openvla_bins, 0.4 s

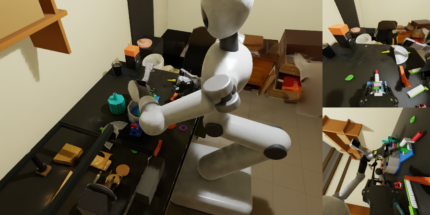R 90 -119 1347, -87 28 -40, -14 65 75, 32. L -64 -114 1412, 22 -3 98, 96 20 -21, 36. Camera 976, 0 -72 -69

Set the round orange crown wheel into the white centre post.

128 128 128 128 128 128 118 123 131 96 124 129 130 134
